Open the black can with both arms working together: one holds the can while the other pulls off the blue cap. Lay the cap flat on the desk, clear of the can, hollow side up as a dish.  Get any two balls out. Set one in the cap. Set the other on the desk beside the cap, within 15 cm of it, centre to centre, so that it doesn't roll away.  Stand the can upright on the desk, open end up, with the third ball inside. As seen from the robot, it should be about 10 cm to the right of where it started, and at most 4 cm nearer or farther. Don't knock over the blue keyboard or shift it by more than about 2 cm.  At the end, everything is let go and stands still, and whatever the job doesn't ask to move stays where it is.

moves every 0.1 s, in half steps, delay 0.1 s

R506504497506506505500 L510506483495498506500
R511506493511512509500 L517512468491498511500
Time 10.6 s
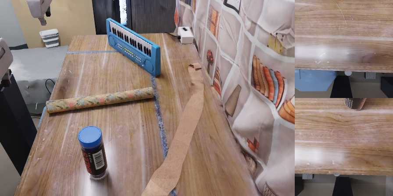C540 R407599370501600500508500400078e291515362 L396601496499600499511499401078e282514486

R528516485526528521500 L542526424479494526500
R543526476539542532500 L563542384470492541500
R559534468550552543500 L587556352463488555500
R572542461554556549500 L604568335460488564500
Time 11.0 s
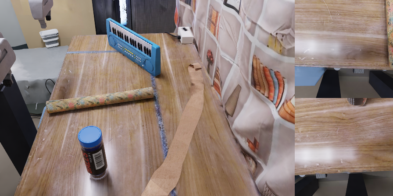C540 R408599370498599510499510400078e294514361 L398602489494599491512492401078e287512487

R580548460555558552500 L613576332459484568500
R582550460555558552500 L616580334457480568500
R582550462557556552500 L614580336455472566500
R580548462557554552500 L612578338456466564500
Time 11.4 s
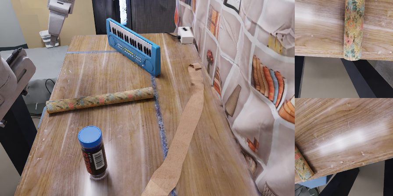C540 R416604365485590542465535413078e315508359 L410610464469590469524476406078e320508488

R580548460557552552500 L608576342456456562500
R582550458557550552500 L606574343456450560500
R583552456557550552500 L599572349456442558500
R585556456559548552500 L594570354458440556500
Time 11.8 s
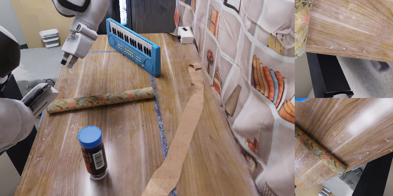C540 R425609360482568571434546440078e339510357 L425621440456567441551465422078e351517485

R585560454561546552500 L587568364461436554500
R585564452561546552500 L587568372463432553500
R585568450563544552500 L586568378465430551500
R583570450563542552500 L584568379467430549500
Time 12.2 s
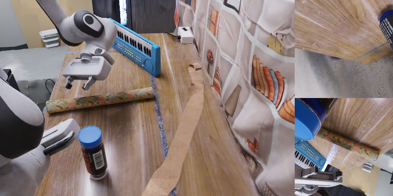C540 R437617354493534594410538480078e365520351 L439632417469537412585469457078e369530482

R579566453561538550500 L579566387469432547500
R576562457560534546500 L577564393470436545500
R566552464551528537500 L567556410474446540500
R557542469543524532500 L559550425479454534500
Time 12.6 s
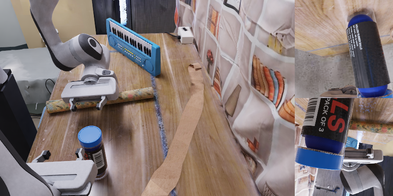C540 R447624348509507599402519507078e379533343 L448639401494519402598483491078e378539480

R542528478532516523500 L547538446486468525500
R532516483525512516500 L536530461490476519500
R521508490515506509500 L526520476495486514500
R515502493510502505500 L517514486497492510500
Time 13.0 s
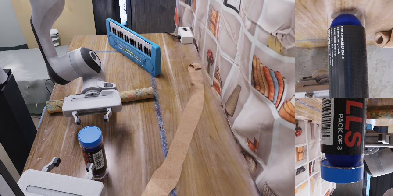C540 R453630344520491597402503521078e385543338 L454645392512510401599496512078e383547478

R511500495508500503500 L513510489499496508500
R509500495506500503500 L511510489499496506500
R509502495506500503500 L509512491499496506500
R507504495506502503500 L509512491499496506500
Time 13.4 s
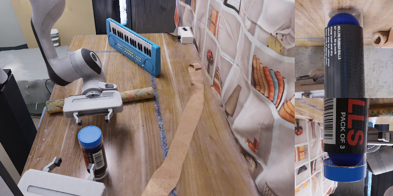C540 R454630344521490597402502521078e385543337 L455645392513509401599498513078e383547478

R507504495506502503500 L509512491499496506500
R507504495506502503500 L509512491499496506500
R507504495506502503500 L507512491499496506500
R506504497506502503500 L507512491499496506500
R504504496506500503500 L507512491
R504506498 L505512490
R504504498 L505510490
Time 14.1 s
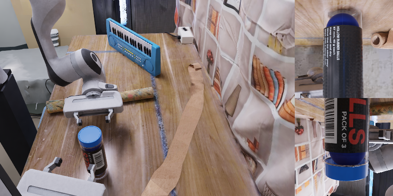C540 R454630344522489597402501522078e385544337 L455645392514509401599499514078e383548478

R504504498 L505510490
R504502498 L505508490
R504502498 L505508490
R504502498 L505508490
R502504498 L505510490
R502504498 L505510490
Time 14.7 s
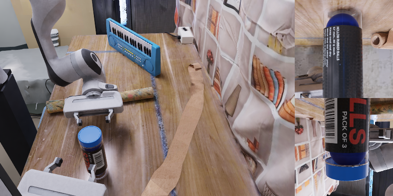C540 R454630344521488597402500521078e386544337 L456645392514509401599499514078e383548478

L505508490
L505508492
L505506494
L504506496
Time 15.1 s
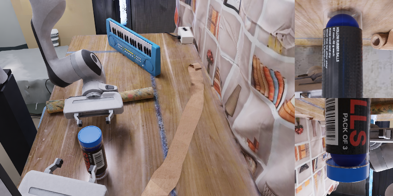C540 R454631344521488597402500521078e386545336 L456645391514509401599500514078e383548478

L502506496
L502506496
R499502510 L504506484
R500506518 L502508474
R500512538 L503508452
R501518552 L504510436
R502516564 L507512426
R503512571 L511514425
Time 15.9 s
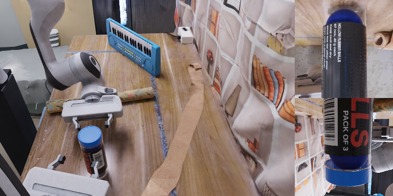C540 R456631347520486597402499520078e387545337 L456645385514509401599500514078e384550475

R503506571494502499500 L515516431
R502502566494504499500 L518516437
R500496560492504497500 L517514445
R497492556492504497500 L517512451
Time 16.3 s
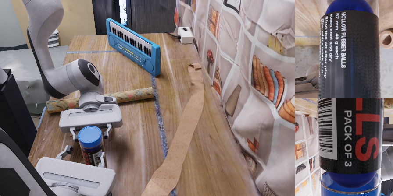C540 R458633356520484597402498520078e388546340 L456646375514509401599500514078e385553470

R493490550492504497500 L516510457
R494488546492504497500 L514510463
R492490541490504497500 L513508469
R490490539490504499500 L511508473
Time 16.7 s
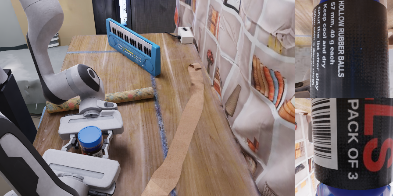C540 R459632362519484597402499519078e388545342 L457647369514509401599500514078e385556467

R489492535490504499500 L510508481
R489492531492506499500 L508506485
R490494525492506499500 L505506488
R488494521492504497500 L505506492
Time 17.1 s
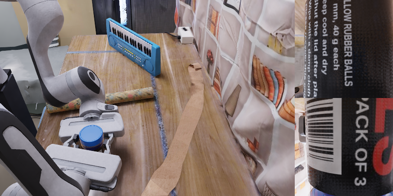C540 R460632365520484597402498520078e388544344 L458647367514509401599500514078e386558466

R488494519492504497500 L503506492
R488494517492504497500 L503506494
R489494515490504497500 L503506494
R489494515490504497500 L503506494
R489494515490504497500 L503506494
R487494515492504497500 L503506494
R487496515492504497500 L503504494
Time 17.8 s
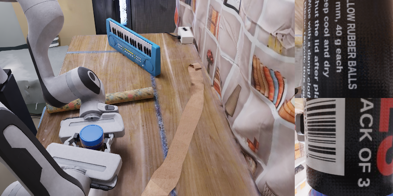C540 R460631366520484597402499520078e388543344 L458648366514509401599500515078e386558466

R487496515492504499500 L503504494
R489496511494504499500
R489498509494502499500
R489498509
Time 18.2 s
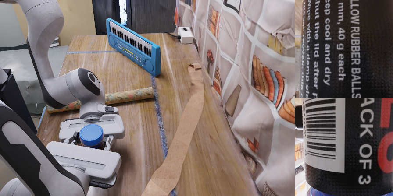C540 R460631367520485597402499520078e387542345 L458648366515509401599500515078e386559465

R489500509
R489500509
R489500509
R489500509
R489498507
R491498505
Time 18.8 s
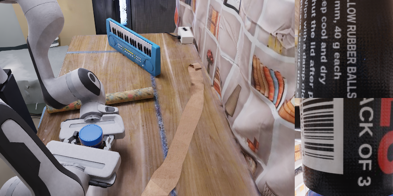C540 R459631368521486597402499521078e387541345 L459648366515509402599500515078e386559465

R494498499
R496500498
R496502496
R498502496
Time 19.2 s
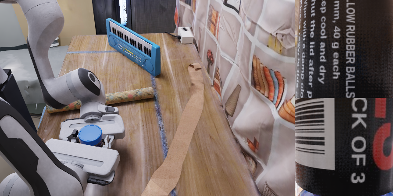C540 R459631368521487597402500521078e386540346 L459648366515509402599500515078e386559465

hold
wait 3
R499500506
R499500510
R499500508
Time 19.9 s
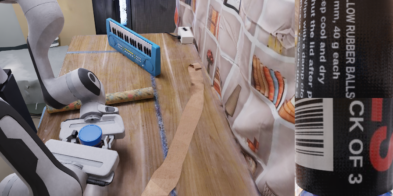C540 R459631368521488597402500521078e386540346 L459648366515509402599500515078e386559465

R499500506
hold
hold
hold
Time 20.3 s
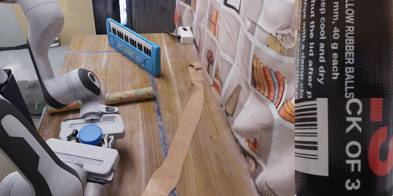C540 R458631369520488597402500521078e386540346 L459648366515509402599500515078e386559465

hold
R500498498500502500494 L498498500500500500494
R500498498500502500494 L498498500500500500494
R500500500500502500489 L498498500500500498489
R500500500500500500494 L498498500500502498489
R500500500502500500489 L498498500500502498489
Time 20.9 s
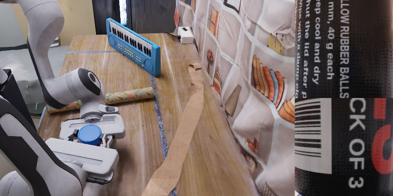C540 R458631369521488597402500521069e386540346 L459648366515509402599501515066e386559465

R500500500502500500494 L498498500500502498494
R500500500502500500494 L498498500500502498494
R500484500502500500494 L498498500500502498494
R500470500502500500504 L498498500500502498504
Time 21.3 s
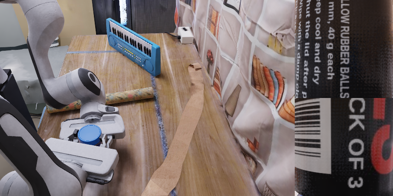C540 R458631369521488597402500522068e385539346 L459648366515509402599501515066e386559465

R498438498499500494500
R494410497497500490500
R471412491485498452500 L496502502
R449428485470498419500 L496500500
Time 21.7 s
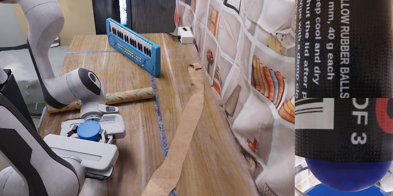C540 R458625369521488597403505522068e382536347 L459648366515509402599500515066e386559465

R430464479458498395500 L496500500
R420490478455500387500
R418504478453498383500
R418508480453498383500
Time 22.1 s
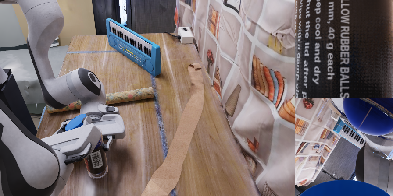C540 R452618367519496598416552518068e375528348 L459648366515509402599500515066e386559465

R421512484451494381500 L497490512506504501500
R423516491451492381500 L496482524514506501500
R426528501451486381500 L497462554532514505500
R429540511451480383500 L496440580549520509500
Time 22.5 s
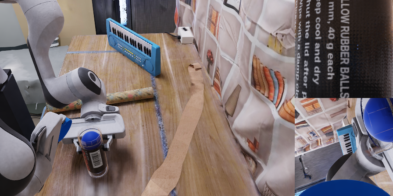C540 R440621364521510597473596496068e366521349 L459648367512512401599499512066e385558465

R433560526451472385500 L494428600561524512500
R438574538449466385500 L490422608567524512500
R443590553447462386500 L480440603569526511500
R448598561446458388500 L473462594569526511500
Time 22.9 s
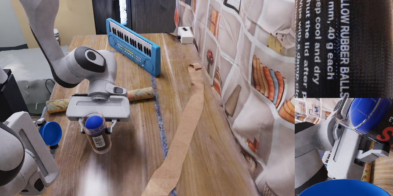C540 R430631367521523595536589471068e362519351 L460640380496541409600502497066e380547466

R451602566446456388500 L468490583569528511500
R460600564450460393500 L466506577567530512500
R473574546463470422500 L475510552545520510500
R476580540467472430500 L479516548543520510500
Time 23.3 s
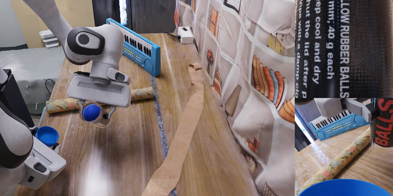C540 R422645377520538590582543464068e363519355 L457638393480570431598510482066e373539465

R480592536469474429500 L483520553549524511500
R489600531475478443500 L482524561557530514500
R492604525484482462500 L488526561561532514500
R502596516492488481500 L491536553563530512500
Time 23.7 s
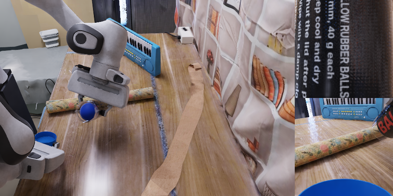C540 R417656382525545586595506469068e367521357 L453641402468584456594521472066e372539462

R513588507497494492500 L493546548565530510500
R524574504 L492566521562524506500
R530564505 L492580499560518504500
R530550505 L494584477548510499500
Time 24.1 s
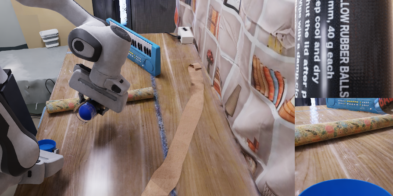C540 R414666383525547585596500472068e375526357 L450646410460591491587535467066e373544456

R527540507 L497580468538504498500
R525530506 L503560472526500497500
R525524506 L506540482518500498500
R524520506 L510520497512498499500
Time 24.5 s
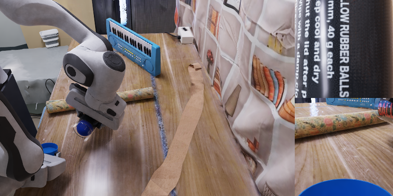C540 R415669383524547585596501472068e378529356 L448657404461592510587540470066e374552448

R523518508 L510506505508498501500
R523518508 L509500507
R523518508 L507498507
R524518506 L506500505
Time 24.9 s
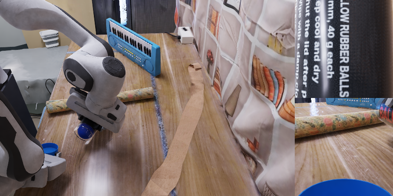C540 R415669383524547585596501472068e379530356 L449659404462592513587540471066e374555446

R522518506 L504502504
R520518506 L502504504
R516516504 L502504504
R514514503 L502504504
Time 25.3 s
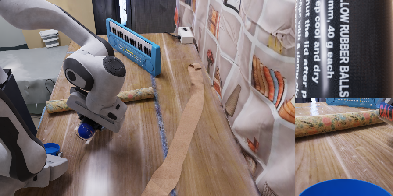C540 R416670383524547585596500473068e379530356 L449658404462592513587540471066e374555446

R514512503 L502504504
R514512503 L502504504
R514512503 L504504502
R512512503 L504504500
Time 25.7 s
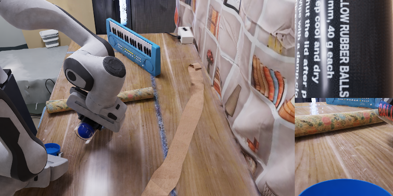C540 R417670383524547585596500473068e380531356 L449658404462591513587541472066e374555446

R510510501 L504504500
R508508501
R508506501
R506504501
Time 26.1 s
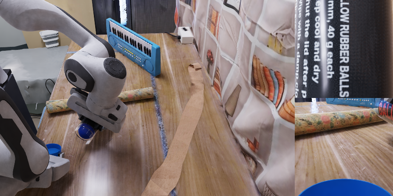C540 R417671383524547585596500473068e381532356 L449659404461591514587541473066e374556446

R506502501
R506500501
R506500501
R506500501
R504502498
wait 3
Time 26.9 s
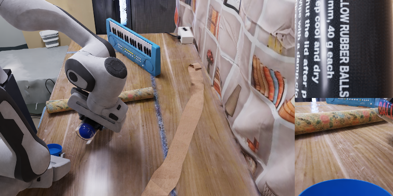C540 R418672384524547585596500473068e381532356 L449659405461591514587541473066e375556446

hold
hold
hold
hold
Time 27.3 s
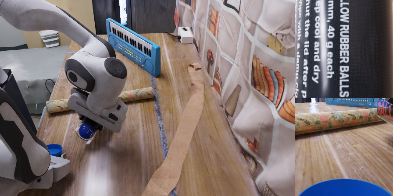C540 R418672383524546585596500473068e381532356 L449659404461591514587541473066e375556446

hold
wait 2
R500498502500498500514
R500498500500498500511
R498498500500498500509
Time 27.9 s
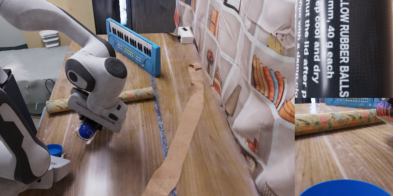C540 R418672383524546586596500473070e382533355 L449659404461591514587541473066e375556446

hold
hold
hold
hold
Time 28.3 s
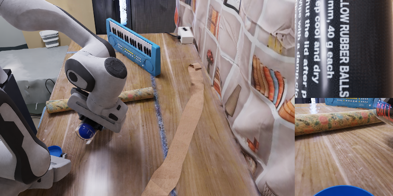C540 R418672383524545586596500473078e382533355 L449659404461591514587541473066e375556446

hold
R494492483
R489486469
R482472436
R477458409
R505458402
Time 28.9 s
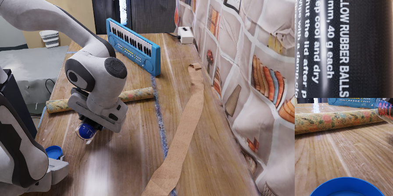C540 R416671379522546586597500475078e381532353 L449659404461591514587541473066e375556446

R535460409
R572478439
R598496467
R609512492
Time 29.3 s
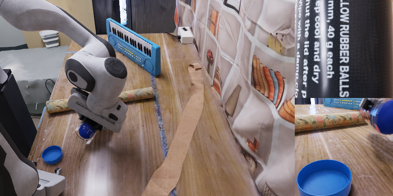C540 R421668365526545586596498472078e379532348 L449659404461591514587541473066e375556446

R612528507499498506500
R590532529501496506500
R572528545499498506500
R548520545499500506500 L497502492502500498500
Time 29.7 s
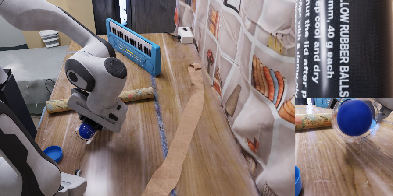C540 R435668365525545586596497473078e383535348 L449659404461591514587541473066e375556446

R535512537497502506500 L495506485
R524506522495504506500 L491514469508500497500
R517502510495506506500 L488520457513500495500
R514500503495506506500 L487522449523500492500
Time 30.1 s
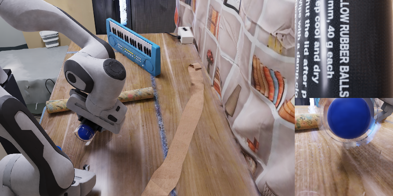C540 R440671371523543587597498475078e386539350 L449659403461591515587541474066e374557445

R512500501496506504500 L485520444529500491500
R512500501496506504500 L491512451537502490500
R512500501496506504500 L496504461543502488500
R512500501496506504500 L503498472541502488500
